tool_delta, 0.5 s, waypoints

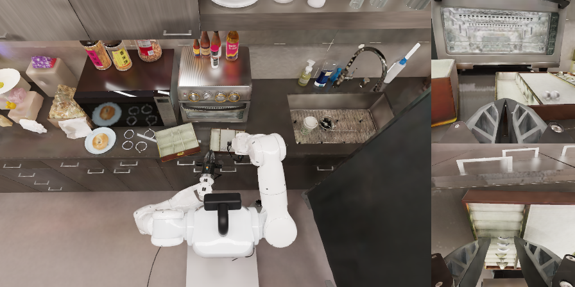R 132 1220 639, 2 88 47, -100 0 5, 30. L -36 1224 589, 12 6 99, 99 0 -12, 0. Camera 1253, -1 88 47, 100 1 0

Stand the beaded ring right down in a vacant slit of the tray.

R496502493499500499499 L500500500502500500500
